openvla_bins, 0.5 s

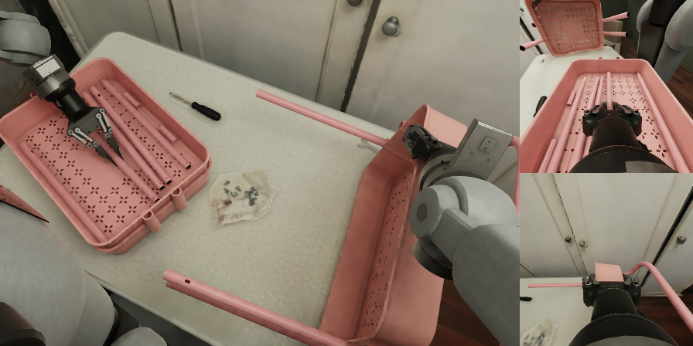R 302 -63 675, 32 -39 86, 90 40 -16, 76. L -314 -29 894, 53 78 35, -71 63 -33, 17. Camera 833, 0 -46 -89

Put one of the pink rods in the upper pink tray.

128 128 128 128 128 128 86 127 128 129 128 128 128 91
